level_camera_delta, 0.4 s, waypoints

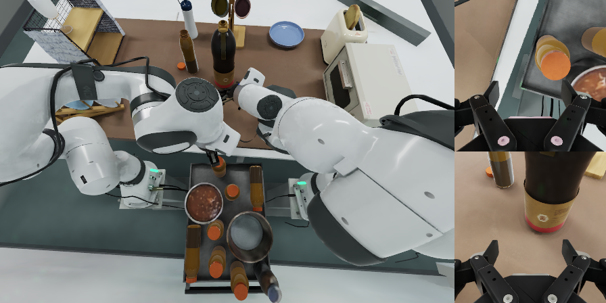R 4 601 501, -35 61 71, 90 -1 44, 88. L -59 571 195, -2 100 5, 30 6 -95, 76. Camera 702, 0 95 32, 100 0 0

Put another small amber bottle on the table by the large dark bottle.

R501499501500500500499 L522506472494505498499
